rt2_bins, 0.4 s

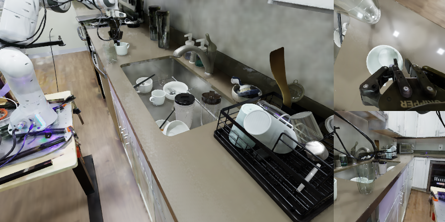R 523 401 64, -7 -21 -97, -50 85 -15, 25. Camera 298 -952 499, 33 71 -62, 91 -42 0

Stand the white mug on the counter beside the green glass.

0 131 131 159 128 128 127 147
